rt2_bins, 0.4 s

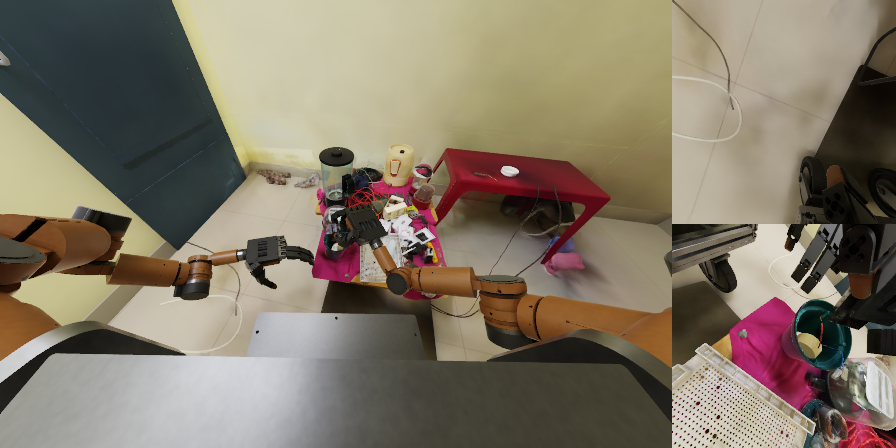R 603 3 200, 11 64 -76, -99 11 -6, 23, tips -91 -79 143, -105 -124 145, -59 -112 139, -37 -90 43, -19 -109 34. L 468 227 59, -31 -14 -94, 77 -61 -16, 148, tips -94 49 166, -180 205 118, -156 228 114, -37 90 39, -18 109 34. Base. Camera 97 -2 799, 67 1 -74, 2 -100 0

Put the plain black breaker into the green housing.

0 130 129 112 129 128 128 220 128 128 128 128 128 128 128 128 128 128 128 128 128 128 128 128 128 128 128 128 128 5 128 128 128 128 128 128 128 128 128 128 128 128 128 128 128 128 128 128
